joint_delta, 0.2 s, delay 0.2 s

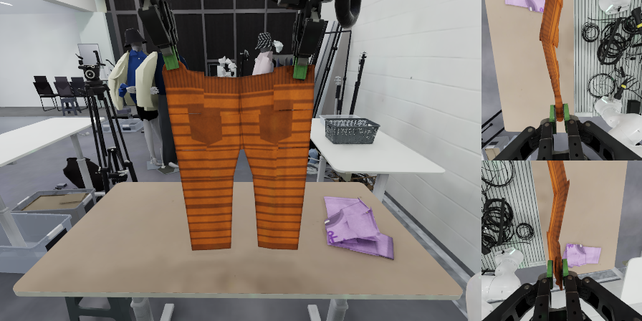R joints 76 -17 -26 -78 -9 70 -40, 330 -138 537, 9 8 -99, 100 -3 8, 13. L joints -45 -13 3 -75 -2 73 45, 324 104 557, 10 -17 -98, -99 -4 -9, 11. Camera -158 -32 563, 92 2 -40, 1 -100 -1

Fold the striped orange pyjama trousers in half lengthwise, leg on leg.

R497378597345531499621488 L481377455345459504420489
